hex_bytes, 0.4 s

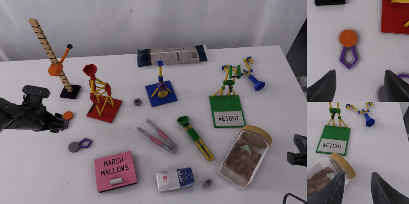R 324 502 242, -7 62 78, 100 0 9, 31. L -327 619 373, 13 88 46, 97 -2 -24, 53. Camera 707, -3 82 58, 100 4 0

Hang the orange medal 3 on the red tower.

800800800800800800B417B97C29408228237EE7CC
